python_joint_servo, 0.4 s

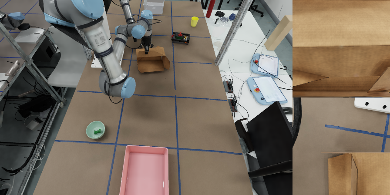R joints 29 -55 116 -108 112 -119, 350 -113 186, -2 4 -100, -15 99 4, 4. L joints -22 -117 -85 -157 -104 -5, 348 31 49, 11 -68 -73, -99 -16 0, 0. Camera 413 -1115 1010, -4 57 -82, 100 6 0
right.servo_j([0.507, -0.957, 2.027, -1.892, 1.958, -2.069])
right.gripper.move(0.004)
left.servo_j([-0.379, -2.044, -1.483, -2.744, -1.814, -0.095])
left.gripper.move(0.000)

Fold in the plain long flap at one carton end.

right.gripper.move(0.000)
left.servo_j([-0.376, -2.073, -1.450, -2.784, -1.806, -0.103])
